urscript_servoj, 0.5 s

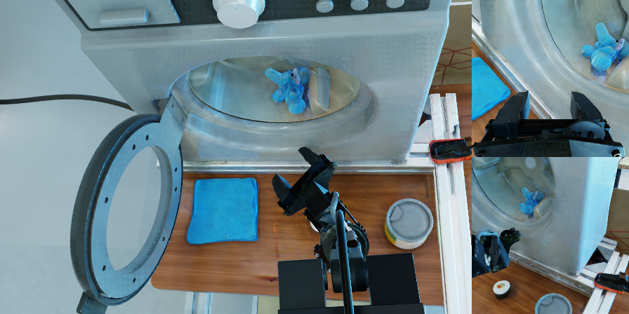R joints 7 6 66 -34 -46 171, 268 90 103, 73 50 -46, 67 -67 33, 47. Camera 3 0 826, 35 23 -91, 10 -97 -21
servoj([0.1227, 0.1128, 1.1498, -0.5999, -0.8109, 2.9784])
rq_move(17)

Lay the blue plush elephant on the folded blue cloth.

servoj([0.2257, 0.0282, 0.9028, -0.2716, -0.4683, 2.8240])
rq_move(14)
